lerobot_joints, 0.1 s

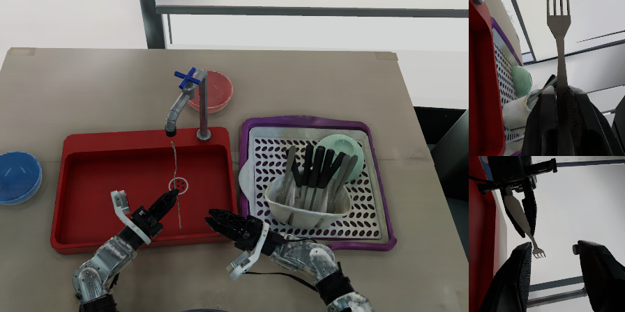R joints -39 -40 34 15 -43 -44 -17, 320 -4 162, 37 91 16, -3 -16 99, 38. L joints -31 10 27 9 -87 61 2, 378 76 145, 75 -65 11, -21 -8 98, 9. Camera 12 2 885, 52 -6 -85, -3 -100 6
{"right_j1.pos": -39.4, "right_j2.pos": -39.9, "right_j3.pos": 33.5, "right_j4.pos": 15.4, "right_j5.pos": -42.7, "right_j6.pos": -43.9, "right_j7.pos": -16.6, "right_grip.pos": 46, "left_j1.pos": -31.3, "left_j2.pos": 10.0, "left_j3.pos": 26.7, "left_j4.pos": 9.5, "left_j5.pos": -87.4, "left_j6.pos": 61.3, "left_j7.pos": 1.5, "left_grip.pos": 12}

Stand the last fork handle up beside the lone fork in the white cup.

{"right_j1.pos": -45.6, "right_j2.pos": -33.6, "right_j3.pos": 37.5, "right_j4.pos": 24.2, "right_j5.pos": -57.9, "right_j6.pos": -43.7, "right_j7.pos": -25.9, "right_grip.pos": 46, "left_j1.pos": -31.3, "left_j2.pos": 10.0, "left_j3.pos": 26.8, "left_j4.pos": 9.5, "left_j5.pos": -87.4, "left_j6.pos": 61.3, "left_j7.pos": 1.6, "left_grip.pos": 0}
